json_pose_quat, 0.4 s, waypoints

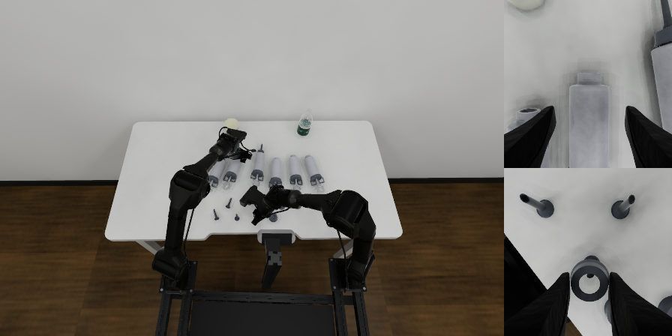R 216 9 55, 10 20 -97, 81 -59 -4, 31. L 478 103 66, 32 -10 -94, -30 -95 0, 62. Camera -164 45 1079, 50 -1 -87, -1 -100 0
{"right": {"position": [0.216, 0.009, 0.055], "rotation": [0.067, -0.886, -0.450, -0.090], "gripper": 0.031}, "left": {"position": [0.478, 0.103, 0.066], "rotation": [0.026, 0.974, -0.151, 0.166], "gripper": 0.062}}

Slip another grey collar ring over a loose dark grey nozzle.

{"right": {"position": [0.219, 0.012, 0.017], "rotation": [0.069, -0.884, -0.452, -0.098], "gripper": 0.020}, "left": {"position": [0.476, 0.104, 0.027], "rotation": [0.023, 0.975, -0.155, 0.157]}}
